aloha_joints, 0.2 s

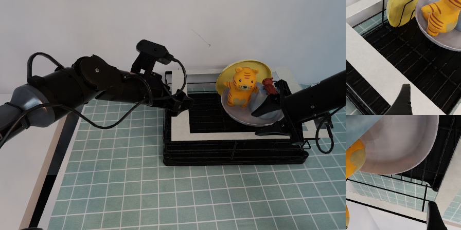R joints 6 90 -65 42 58 70, 333 -158 190, 23 57 -79, -96 2 -27, 43. L joints -23 91 -75 -41 35 45, 380 39 244, 47 -63 -62, -73 -67 12, 73. Camera 19 34 577, 67 3 -74, 0 -100 -4
[-0.394, 1.585, -1.303, -0.714, 0.613, 0.787, 0.73, 0.102, 1.577, -1.135, 0.728, 1.014, 1.226, 0.43]

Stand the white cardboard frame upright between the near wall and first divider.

[-0.307, 1.494, -1.181, -0.835, 0.702, 0.973, 0.75, 0.135, 1.620, -1.169, 0.735, 1.043, 1.265, 0.44]
